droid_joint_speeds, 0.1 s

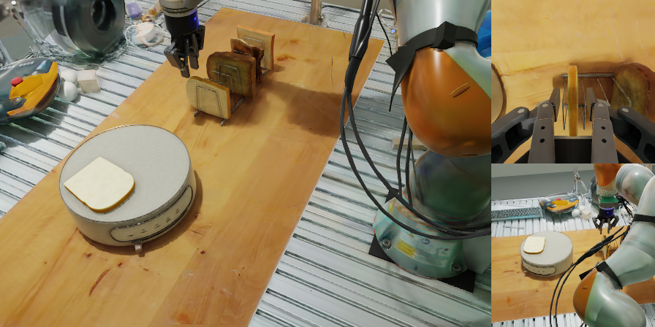R joints -46 61 70 -69 -56 83 20, 629 -149 133, 0 0 -100, -6 -100 0, 36. Camera 99 568 744, 32 -59 -74, -90 -44 -4

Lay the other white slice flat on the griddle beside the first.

[0.01, 0.07, -0.05, -0.03, -0.05, -0.09, 0.03, 0.60]
